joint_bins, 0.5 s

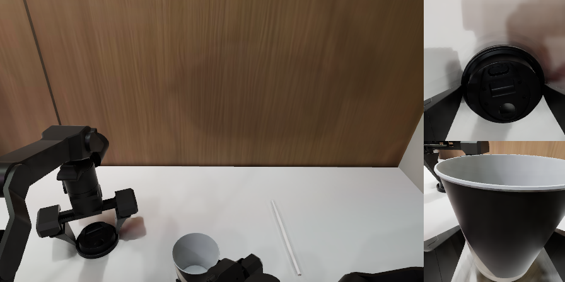R joints 38 122 33 76 0 0, 365 30 33, 77 59 -23, 61 -80 -1, 70. L joints 0 138 119 -70 0 -21, 467 250 22, 1 0 -100, 35 -94 0, 83. Camera 35 30 541, 84 -5 -53, -3 -100 4

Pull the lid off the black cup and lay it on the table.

128 128 128 128 128 128 205 128 127 147 107 129 128 249
